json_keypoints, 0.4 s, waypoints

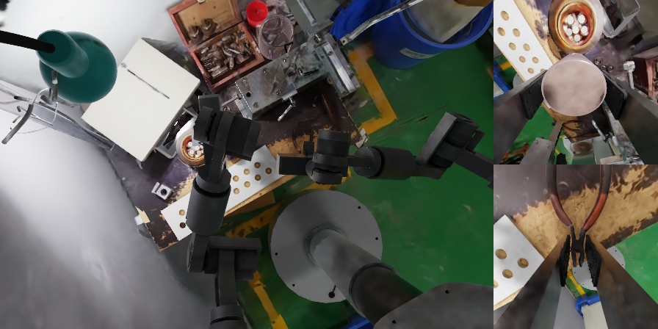R 422 -7 47, 15 -9 -99, -52 -85 0, 17. L 568 178 158, 1 0 -100, 92 -40 1, 58. Camera 454 157 1025, 3 -1 -100, -49 -87 0
{"right": {"points": [404.2, 3.9, 164.9, 431.4, 9.1, 46.7, 412.1, -22.4, 46.6]}, "left": {"points": [566.0, 178.0, 278.1, 603.2, 162.6, 158.6, 532.2, 193.9, 157.6]}}

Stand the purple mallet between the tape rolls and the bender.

{"right": {"points": [404.2, 3.9, 164.9, 427.0, 1.9, 46.6, 416.5, -15.2, 46.6]}, "left": {"points": [558.0, 125.4, 269.9, 573.6, 116.2, 149.8, 541.3, 135.0, 150.0]}}
